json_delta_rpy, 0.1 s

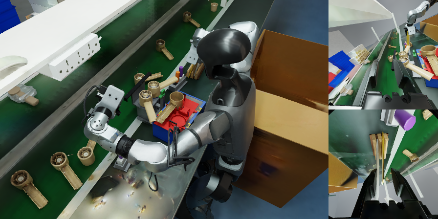R 245 -340 166, 21 -50 -84, 98 8 20, 31. L 329 159 291, 28 -96 -4, -84 -23 -49, 31. Camera -78 568 801, 33 -59 -74, -87 -48 0

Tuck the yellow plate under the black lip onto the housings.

{"right": {"position": {"x": 0.3, "y": 0.0, "z": 1.0}, "rotation": {"roll": -0.1, "pitch": -0.1, "yaw": 0.0}, "grip": 0.32}, "left": {"position": {"x": 2.2, "y": -9.6, "z": -2.9}, "rotation": {"roll": 3.4, "pitch": 1.9, "yaw": -0.5}, "grip": 0.37}}
